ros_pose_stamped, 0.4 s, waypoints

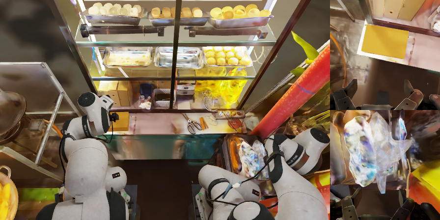R 127 -581 226, 0 0 -100, -13 -99 0, 74. L 369 318 261, 25 5 -97, 19 -98 0, 89. Camera -162 -3 1203, 54 -1 -84, -1 -100 1
right_pose: {position: {x: 0.1270, y: -0.5808, z: 0.2263}, orientation: {x: -0.998, y: 0.063, z: 0.000, w: 0.002}}
right_gripper: {position: 0.0735}
left_pose: {position: {x: 0.3688, y: 0.3178, z: 0.2615}, orientation: {x: -0.987, y: -0.092, z: -0.128, w: 0.014}}
left_gripper: {position: 0.0887}

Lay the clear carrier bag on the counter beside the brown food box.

right_pose: {position: {x: 0.1176, y: -0.5798, z: 0.1290}, orientation: {x: -0.997, y: 0.076, z: 0.001, w: -0.004}}
right_gripper: {position: 0.0734}
left_pose: {position: {x: 0.3689, y: 0.3176, z: 0.2615}, orientation: {x: -0.987, y: -0.092, z: -0.128, w: 0.013}}
left_gripper: {position: 0.0892}
